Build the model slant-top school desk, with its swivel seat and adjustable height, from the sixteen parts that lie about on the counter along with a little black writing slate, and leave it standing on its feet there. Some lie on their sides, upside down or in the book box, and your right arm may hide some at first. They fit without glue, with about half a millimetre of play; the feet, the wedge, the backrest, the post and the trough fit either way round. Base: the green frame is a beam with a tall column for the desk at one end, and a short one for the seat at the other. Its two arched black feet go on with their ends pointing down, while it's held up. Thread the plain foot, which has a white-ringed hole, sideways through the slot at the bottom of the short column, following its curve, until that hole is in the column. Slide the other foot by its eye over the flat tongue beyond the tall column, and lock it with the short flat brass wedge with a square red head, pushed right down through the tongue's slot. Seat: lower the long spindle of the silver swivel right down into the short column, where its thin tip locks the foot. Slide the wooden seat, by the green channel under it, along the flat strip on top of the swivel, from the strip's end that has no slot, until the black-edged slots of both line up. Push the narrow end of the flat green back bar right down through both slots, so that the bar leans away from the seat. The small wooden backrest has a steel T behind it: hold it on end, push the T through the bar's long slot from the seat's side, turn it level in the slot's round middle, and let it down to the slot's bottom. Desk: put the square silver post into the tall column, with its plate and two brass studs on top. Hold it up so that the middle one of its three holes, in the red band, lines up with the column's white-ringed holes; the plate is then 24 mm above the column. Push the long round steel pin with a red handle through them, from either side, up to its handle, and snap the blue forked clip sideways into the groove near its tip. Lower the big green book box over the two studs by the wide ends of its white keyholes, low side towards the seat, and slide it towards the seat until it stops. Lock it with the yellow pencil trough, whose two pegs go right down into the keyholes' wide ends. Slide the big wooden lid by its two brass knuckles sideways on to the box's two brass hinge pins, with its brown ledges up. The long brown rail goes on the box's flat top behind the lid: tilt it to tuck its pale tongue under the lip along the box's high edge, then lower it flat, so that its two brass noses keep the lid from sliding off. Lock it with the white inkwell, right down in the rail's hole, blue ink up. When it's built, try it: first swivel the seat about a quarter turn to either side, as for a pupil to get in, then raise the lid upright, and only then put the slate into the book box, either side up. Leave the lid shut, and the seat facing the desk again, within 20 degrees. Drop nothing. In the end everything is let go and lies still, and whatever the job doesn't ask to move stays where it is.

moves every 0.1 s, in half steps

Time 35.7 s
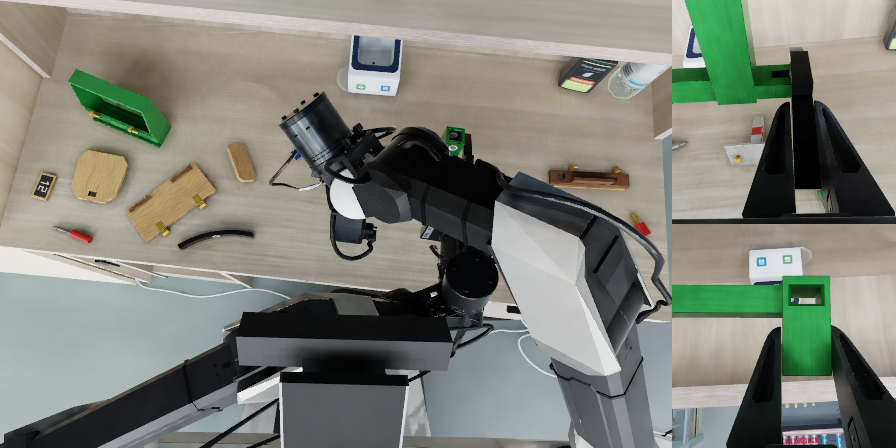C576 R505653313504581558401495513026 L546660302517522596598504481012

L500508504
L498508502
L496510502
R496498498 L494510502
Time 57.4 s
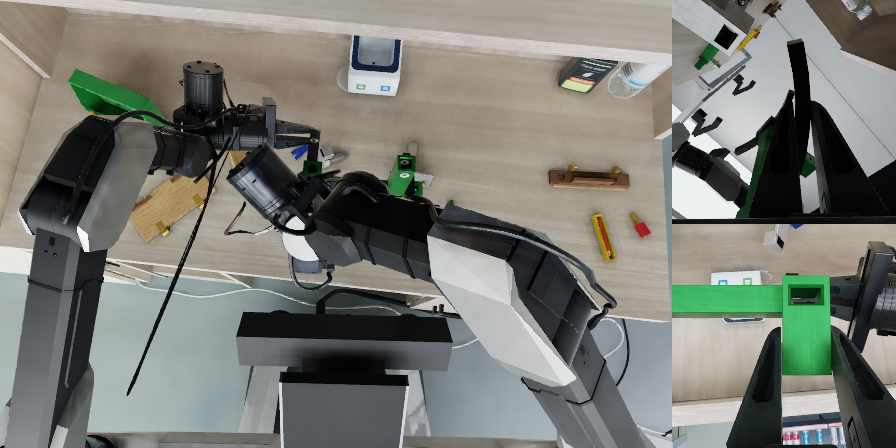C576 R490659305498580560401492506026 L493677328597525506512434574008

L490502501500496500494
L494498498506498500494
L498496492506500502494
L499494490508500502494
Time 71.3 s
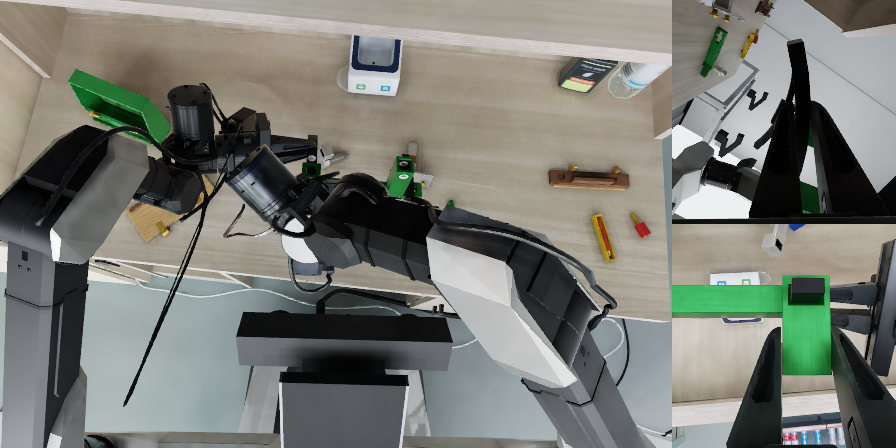C576 R489659304497580560400492506026 L492670320596522515511418556008

L503496482508502500493
L501496484508502500493
L501496484508502500493
L501496484508502500493
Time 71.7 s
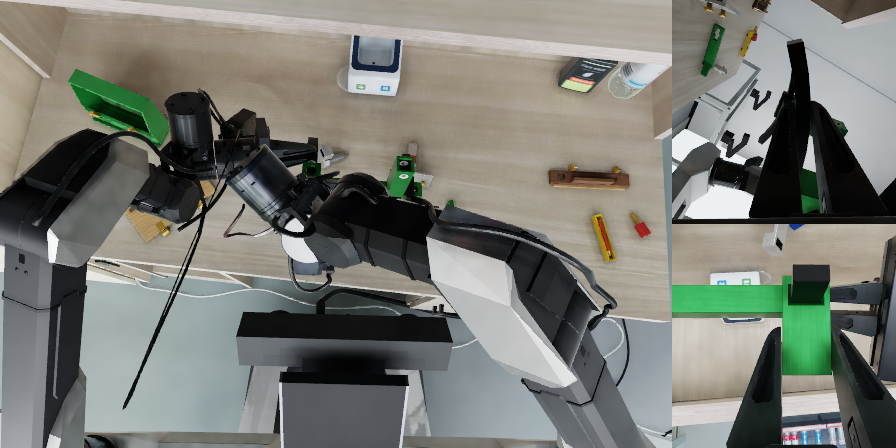C576 R489659304497580560400492506026 L492669318597521515510414550008

L501496484508502502493
L501496486508502502493
L501496486508500500493
L501494482510502499493
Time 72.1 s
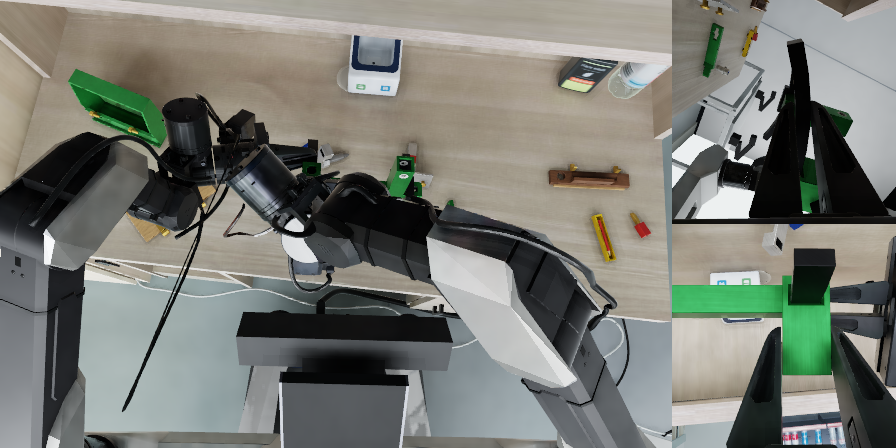C576 R489659304497580560400492506026 L492668316597520516510411545008

L501496484510502499493
L499496486510500499493
L499496484512500499493
L499498486512500501493
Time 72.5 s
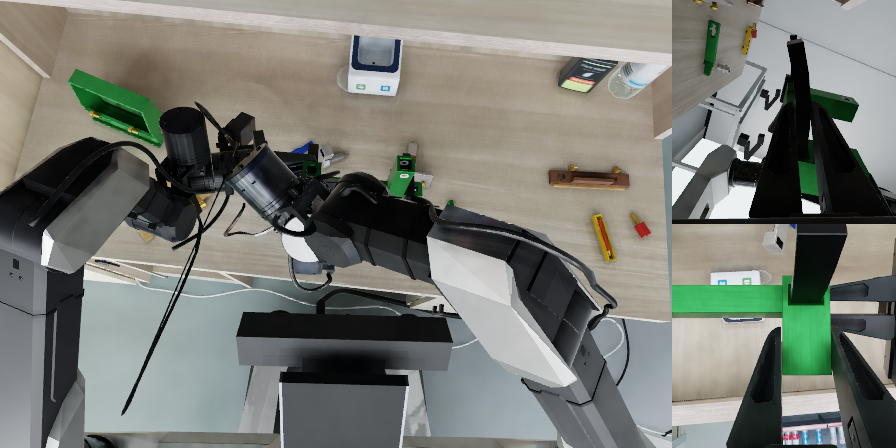C576 R489659305498580560400492506026 L492666313597517517510407537008

L500500494506500502493
hold
hold
hold
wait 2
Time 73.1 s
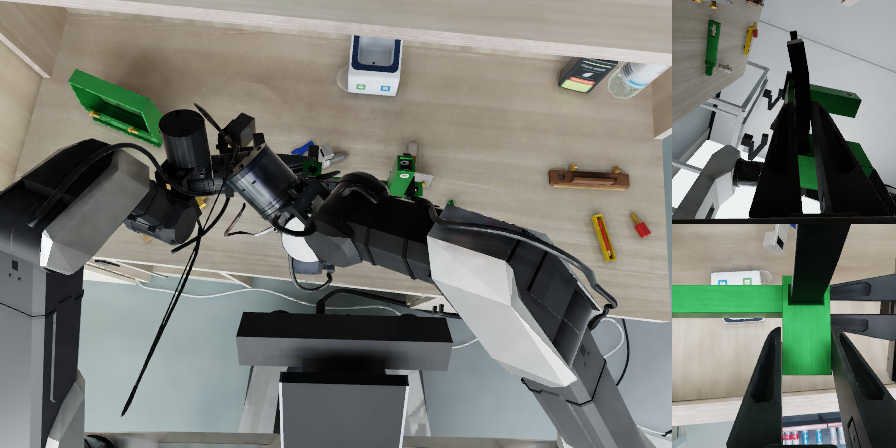C576 R490659305498580560400492506026 L492666312597517517510407535008

L500502498
L500500496502500500493
L500500494504500500493
L500498492506500500493
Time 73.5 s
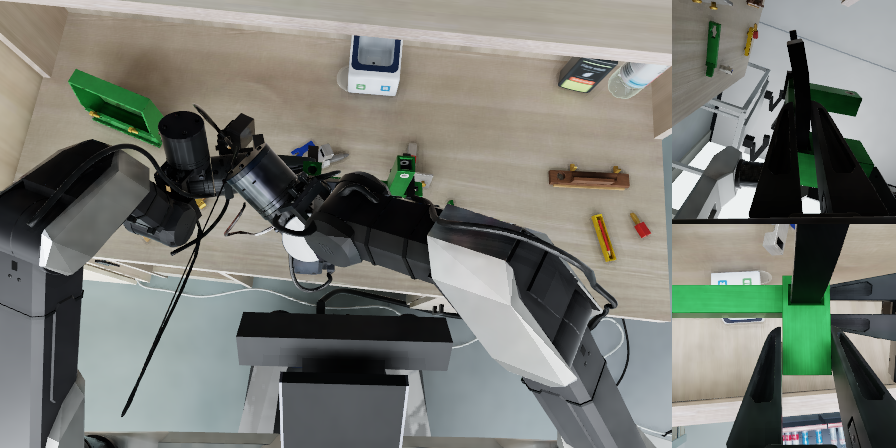C576 R490659305498580560400492506026 L492666312597517517511406534008

L500498494
hold
hold
hold
L500500500500500500516
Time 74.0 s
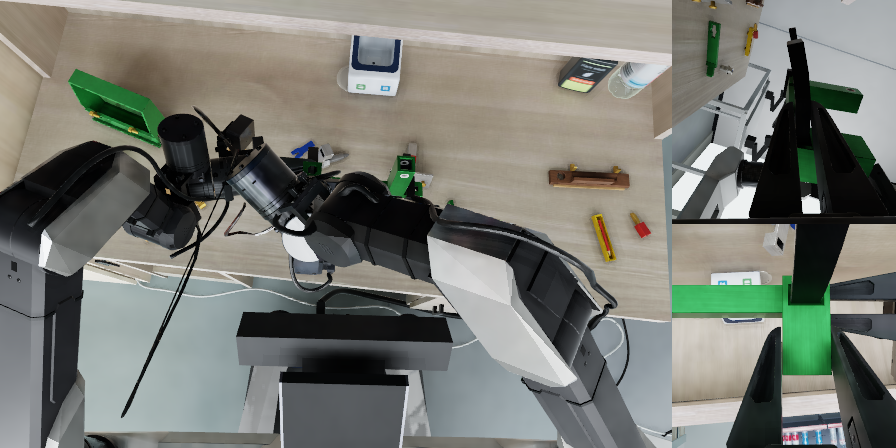C576 R489659305497580560400492506026 L492666311597517517510406532009

L500500500500500500516
L500500502500500500512
L496500504
L496500504
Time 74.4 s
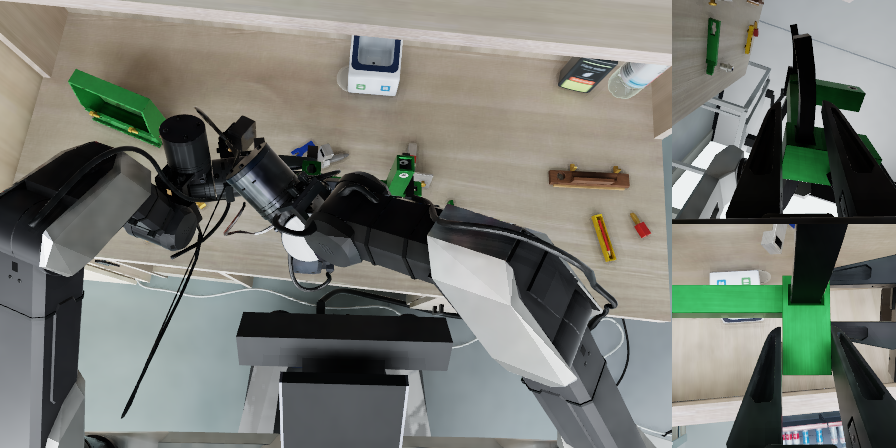C576 R489659305497580560401492506026 L492666310597517517511406532022

L498500504
hold
L486500501
L472498498
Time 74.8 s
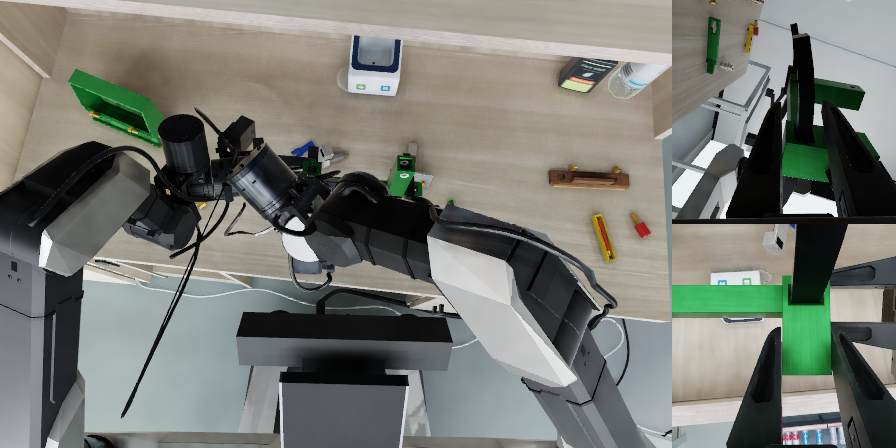C576 R489659305497580560400492506026 L492666310597517516511406532022

R488526497504500498490 L454494503500496502500
R476552495506502496490 L444488505500492504500
R459594486506502492490 L443484521503482512500
R447620479505502488490 L446484533503474520500
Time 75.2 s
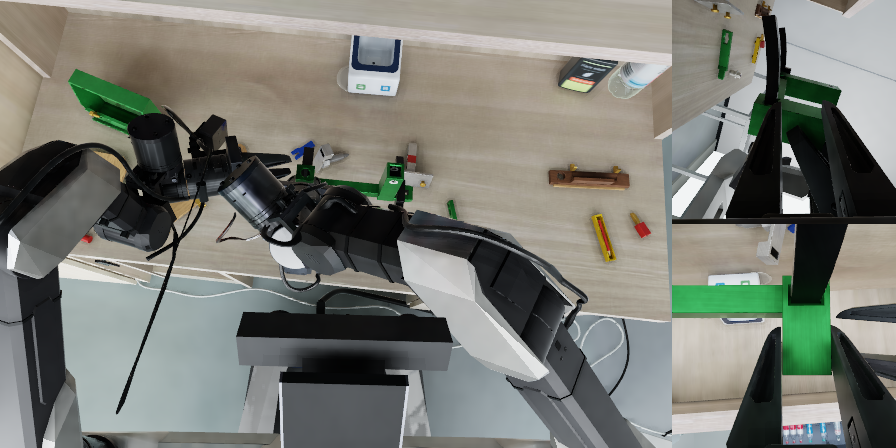C576 R486668306502576565401494509026 L481665313594523524514407533022

R441632475507502488490 L467484526503482516500
R441632477509502489490 L485486513502492506500
R455610478506502492490 L494496506
R467588482504500494490 L496500504500498502500
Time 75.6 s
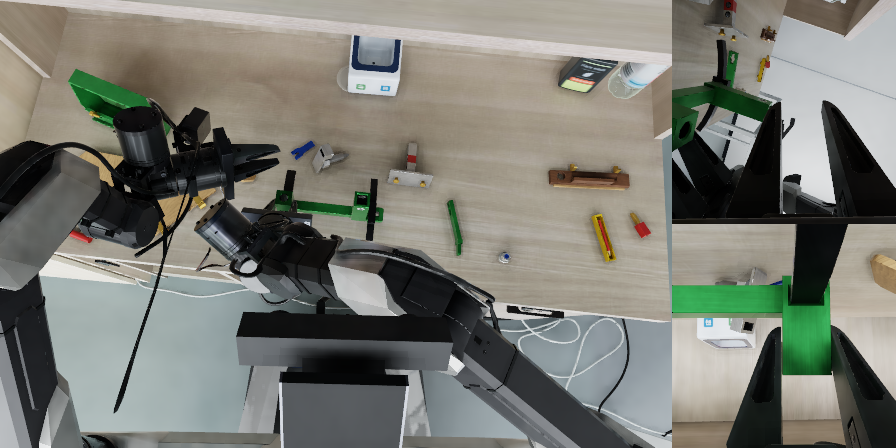C576 R477688303507572569401499512026 L478663315592527530517407533022

R483552489 L496498504
R492526492
R496510494 L498498502
R496504496
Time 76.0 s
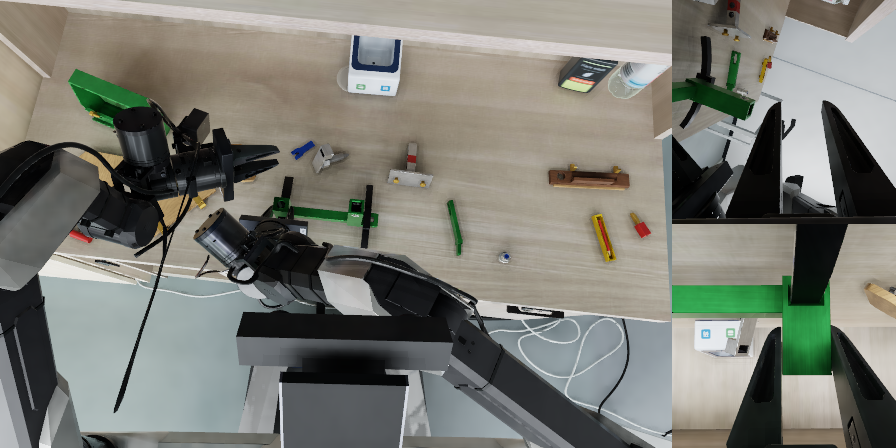C576 R475693302508572569401499512026 L478664315591528530517407534022

R498506496
R498504496
R498504496
R498504496
R498504496
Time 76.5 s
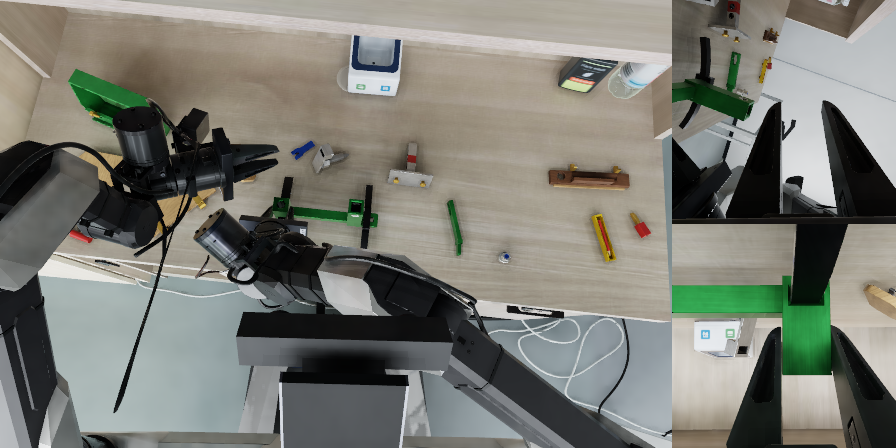C576 R475694302508572569401500512026 L478664315591528530517407534022

R498502496
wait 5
R500506500
R500512498498500498490
R498518498
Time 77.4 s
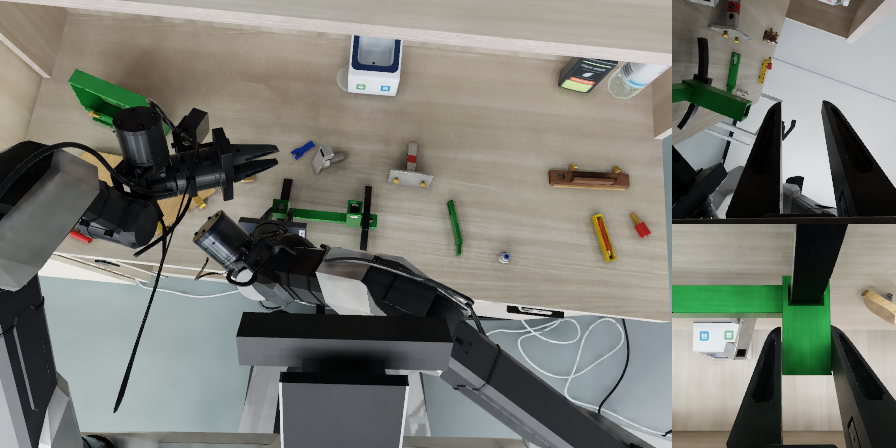C576 R475694302508572569401500511026 L478663315591528530517407534022

R500516498
R500514500
R502514502
R502514502
